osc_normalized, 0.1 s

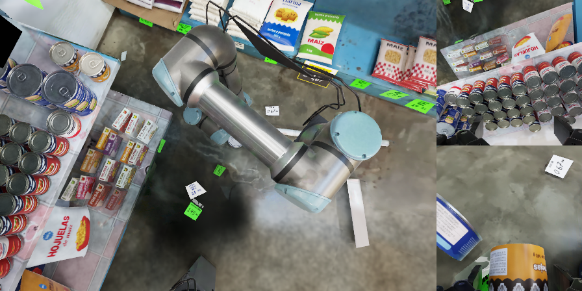R 381 -306 30, -15 -45 -88, -95 31 0, 88. L 373 367 918, 47 1 -88, -1 100 0, 87. Camera 153 -4 1340, 11 -13 -99, -77 -64 0

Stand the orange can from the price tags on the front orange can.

[-0.001, -0.003, 0.000, 0.007, -0.006, 0.001, -0.09, 0.000, 0.000, 0.000, 0.000, 0.000, 0.000, -1.00]
